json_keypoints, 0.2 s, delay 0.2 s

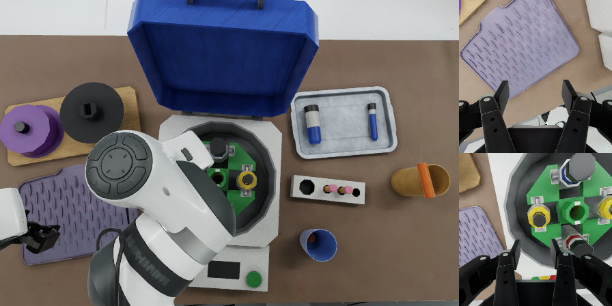R 475 111 219, 0 0 -100, -17 -99 0, 45. L 400 359 272, -1 0 -100, -44 -90 0, 65. Camera 444 9 851, 16 -2 -99, 0 -100 2
{"right": {"points": [474.8, 111.2, 339.3, 480.1, 142.7, 219.2, 469.3, 79.1, 219.4]}, "left": {"points": [401.1, 358.8, 392.0, 381.5, 321.0, 272.1, 418.4, 397.3, 271.9]}}

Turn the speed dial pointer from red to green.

{"right": {"points": [393.6, 107.6, 340.2, 404.8, 131.9, 220.0, 381.8, 80.8, 220.5]}, "left": {"points": [401.2, 358.8, 392.1, 381.6, 320.9, 272.2, 418.6, 397.3, 272.0]}}
